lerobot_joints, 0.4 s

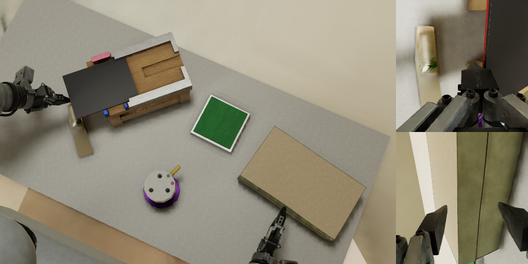R joints -93 50 1 85 135 19 -30, 319 -324 97, 91 -1 -42, -42 1 -91, 59. L joints 58 -19 25 -94 -136 11 -7, 364 290 126, 42 -42 -80, 57 -56 60, 0. Camera 140 -180 1380, 22 10 -97, 41 -91 0
{"right_j1.pos": -93.4, "right_j2.pos": 50.3, "right_j3.pos": 1.2, "right_j4.pos": 85.4, "right_j5.pos": 135.1, "right_j6.pos": 19.3, "right_j7.pos": -30.4, "right_grip.pos": 58, "left_j1.pos": 57.8, "left_j2.pos": -18.8, "left_j3.pos": 24.7, "left_j4.pos": -94.4, "left_j5.pos": -136.3, "left_j6.pos": 11.0, "left_j7.pos": -7.5, "left_grip.pos": 0}

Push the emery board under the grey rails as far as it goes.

{"right_j1.pos": -93.4, "right_j2.pos": 50.3, "right_j3.pos": 1.2, "right_j4.pos": 85.4, "right_j5.pos": 135.1, "right_j6.pos": 19.3, "right_j7.pos": -30.4, "right_grip.pos": 59, "left_j1.pos": 44.6, "left_j2.pos": -29.7, "left_j3.pos": 23.8, "left_j4.pos": -96.4, "left_j5.pos": -138.5, "left_j6.pos": 9.7, "left_j7.pos": -38.1, "left_grip.pos": 0}
